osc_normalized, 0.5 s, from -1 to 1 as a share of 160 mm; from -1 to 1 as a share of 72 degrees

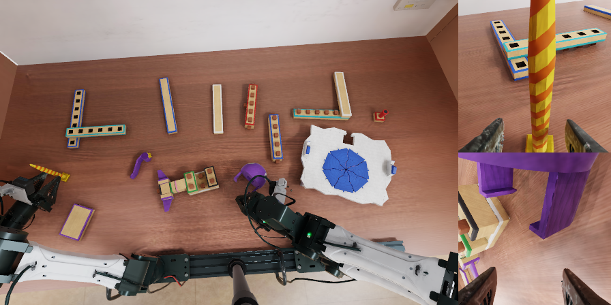R 162 -19 56, 43 56 -71, -44 -56 -70, 46. L 278 564 55, 90 -35 -27, -37 -93 -2, 41. Camera 72 31 786, 32 -2 -95, -7 -100 0

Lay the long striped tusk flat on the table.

[0.000, 0.000, 0.000, 0.000, 0.000, 0.000, 0.04, 0.033, -0.040, -0.038, -0.004, 0.003, 0.003, 0.17]
